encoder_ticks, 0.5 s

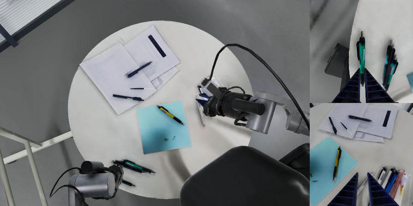R joints 11 -60 16 -127 -27 39 -65, 352 -266 106, 68 25 -69, 34 -94 0, 21. L joints -12 26 -19 -109 35 97 25, 266 160 15, 1 -17 -99, 57 -81 14, 11. Camera 167 65 1108, 25 -17 -95, -56 -83 0
2170,1365,2234,600,1736,2493,1310,21,1909,2346,1837,811,2450,3149,2328,11

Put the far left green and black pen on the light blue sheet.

2170,1365,2234,600,1736,2493,1310,22,1814,2351,1794,769,2499,3200,2227,0
